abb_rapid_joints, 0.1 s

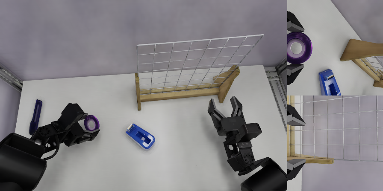R joints 34 -33 10 -117 -22 -14 -23, 380 -273 139, 100 0 -9, 0 -100 0, 70. L joints 11 49 -7 -131 13 53 -38, 362 206 88, 37 -51 -77, -83 -55 -3, 69. Camera 161 35 816, 37 -4 -93, -12 -99 0
T_ROB_R: MoveAbsJ [33.8,-33.3,10.0,-116.8,-22.2,-14.2,-23.1], vmax, fine, tool0;
T_ROB_R: g_MoveTo 69.8;
T_ROB_L: MoveAbsJ [11.4,49.2,-7.1,-131.5,12.9,52.8,-38.3], vmax, fine, tool0;
T_ROB_L: g_MoveTo 68.7;

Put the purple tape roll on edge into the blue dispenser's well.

T_ROB_R: g_MoveTo 70.4;
T_ROB_L: MoveAbsJ [18.1,44.4,-4.4,-132.8,13.3,47.4,-35.0], vmax, fine, tool0;
T_ROB_L: g_MoveTo 27.4;
